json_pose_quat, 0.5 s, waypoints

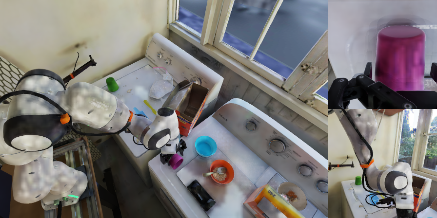R 528 -115 33, 4 -30 -95, 98 21 -3, 88. Camera 350 -367 923, 24 53 -81, 91 -41 0
{"arm": {"position": [0.528, -0.115, 0.033], "rotation": [0.109, 0.618, 0.772, -0.104], "gripper": 0.088}}

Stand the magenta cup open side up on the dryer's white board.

{"arm": {"position": [0.534, -0.116, 0.032], "rotation": [-0.086, 0.615, 0.781, 0.066]}}
